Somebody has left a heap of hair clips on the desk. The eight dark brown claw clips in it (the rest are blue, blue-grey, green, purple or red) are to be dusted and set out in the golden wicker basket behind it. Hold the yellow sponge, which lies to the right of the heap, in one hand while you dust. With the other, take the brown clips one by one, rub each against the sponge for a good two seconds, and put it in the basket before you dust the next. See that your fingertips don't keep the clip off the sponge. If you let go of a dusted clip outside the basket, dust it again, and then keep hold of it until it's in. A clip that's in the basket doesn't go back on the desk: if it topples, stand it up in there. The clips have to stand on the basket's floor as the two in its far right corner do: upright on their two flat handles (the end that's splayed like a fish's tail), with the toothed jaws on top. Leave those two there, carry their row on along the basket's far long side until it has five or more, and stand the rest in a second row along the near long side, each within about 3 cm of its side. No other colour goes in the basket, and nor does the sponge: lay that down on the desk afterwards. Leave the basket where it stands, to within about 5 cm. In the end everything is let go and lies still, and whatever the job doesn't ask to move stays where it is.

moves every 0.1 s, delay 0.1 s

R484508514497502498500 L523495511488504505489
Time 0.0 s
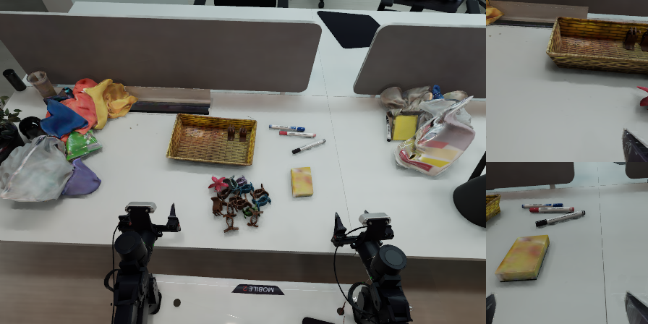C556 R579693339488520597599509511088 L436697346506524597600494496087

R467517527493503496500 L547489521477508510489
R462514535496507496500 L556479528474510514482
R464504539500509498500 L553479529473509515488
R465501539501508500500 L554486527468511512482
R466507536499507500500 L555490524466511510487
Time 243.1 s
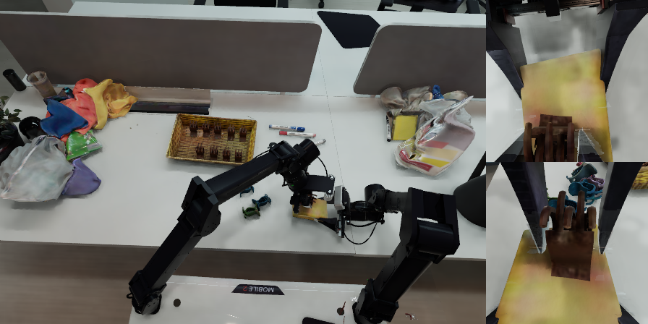C556 R556711349407530520521501598060 L553705353548587486470502405025

R499497501 L485503496497500501500
R499497500 L485503486
R499496501 L492501480
R500496501 L500500476
R500496501 L508500483
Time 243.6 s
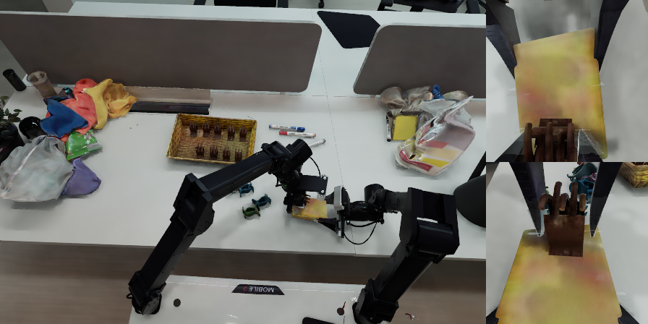C556 R556712349407530519521501598060 L548705350548587487470502405025

R499496501 L512500491
R499496502 L509501506
R499497501 L504503514497500501500
R499497501 L496503512497501501500
R499497501 L489503508497501501500
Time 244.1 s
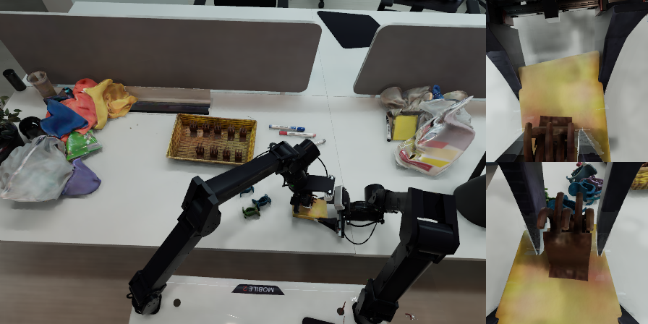C556 R556712349407530520521501598060 L553705353548586486470501405025

R499497500 L486502495
R499497500 L486502485
R500496501 L492501479
R500496501 L500500477
R500496502 L508500484
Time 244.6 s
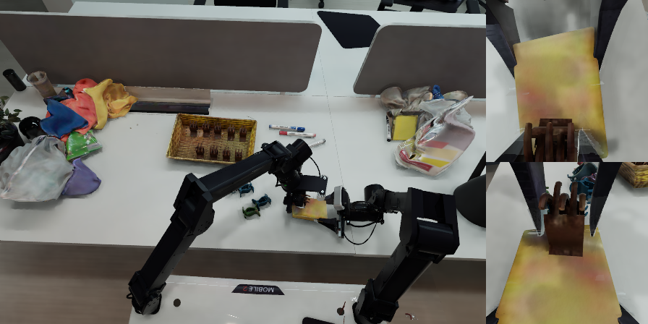C556 R556712348407530519521502598060 L548705350548587486470502405025

R500496502 L512500491
R500496502 L510501505
R499497501 L505503513497499501500
R499497501 L496503512497500501500
R499497501 L488503508497500501500
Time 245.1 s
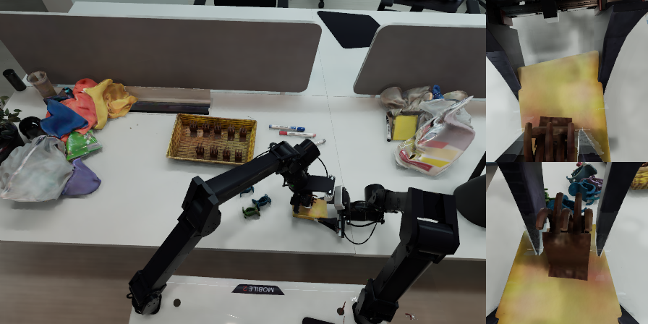C556 R556711349407530520521501598060 L553705353548586486470501405025

R499497500 L486502496
R499497500 L486502486
R499496501 L492501480
R500496501 L499501477
R500496501 L507500485
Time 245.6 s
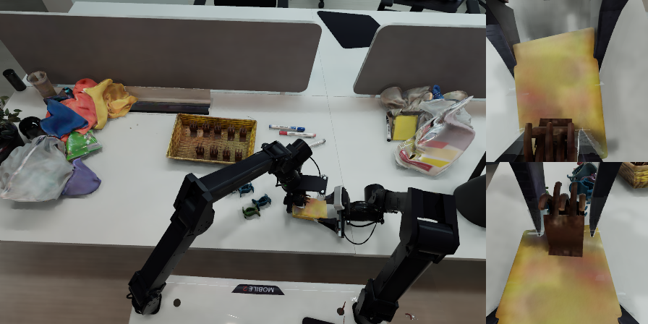C556 R556712349407530519521501598060 L548705350548587486470502405025

R499496501 L510500495
R499496502 L505501503
R500497501 L499503505497500501500
R499497501 L497502502
R499497500 L497502499
